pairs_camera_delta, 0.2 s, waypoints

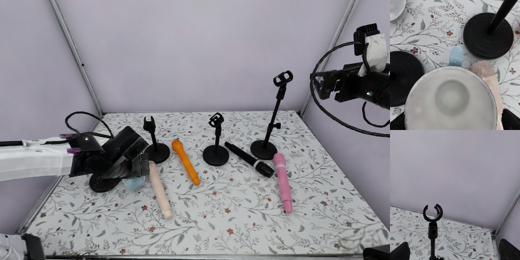R 354 -147 454, -16 -54 83, 97 -24 3, 92. L -217 125 586, -9 23 97, 98 -13 12, 92. Camera 579, -1 -77 -64

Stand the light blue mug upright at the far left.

R: position x=+0 y=+0 z=+0 | L: position x=-3 y=+5 z=+13 rotation rx=+0.1 ry=+0.9 rz=+0.5
